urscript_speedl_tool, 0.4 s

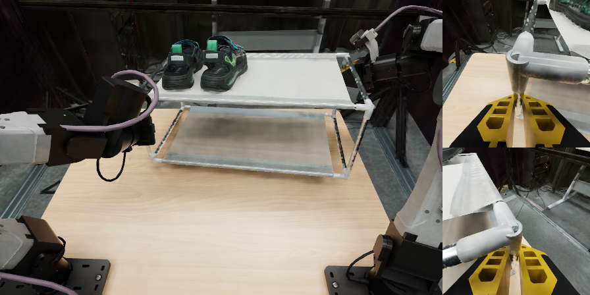R 316 386 637, -73 48 48, 57 4 82, 7. L -194 402 466, 0 53 85, 100 -4 2, 8. Camera 548, -1 72 69, 100 2 0

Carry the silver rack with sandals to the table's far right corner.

speedl(in_tool([-0.033, 0.063, -0.004, 0.08, -0.01, -0.03]), a=5) # right
rq_move(255) # right
speedl(in_tool([-0.058, 0.083, -0.057, 0.19, 0.01, -0.08]), a=5) # left
rq_move(255) # left
